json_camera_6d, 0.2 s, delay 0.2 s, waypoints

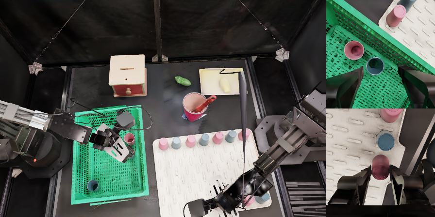R 195 323 843, 4 44 90, 31 85 -43, 32. L -129 140 884, 39 30 87, 65 58 -49, 52. Camera 968, -2 -44 -90
{"right": {"position": [0.195, 0.323, 0.843], "rotation": [0.951, -0.292, 0.102, 0.307, 0.851, -0.426], "gripper": 0.032}, "left": {"position": [-0.129, 0.140, 0.884], "rotation": [0.653, -0.757, -0.029, 0.652, 0.581, -0.487], "gripper": 0.052}}

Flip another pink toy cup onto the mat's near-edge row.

{"right": {"position": [0.195, 0.329, 0.855], "rotation": [0.950, -0.299, 0.087, 0.307, 0.854, -0.420], "gripper": 0.046}, "left": {"position": [-0.128, 0.167, 0.939], "rotation": [0.708, -0.704, 0.055, 0.672, 0.648, -0.360], "gripper": 0.053}}
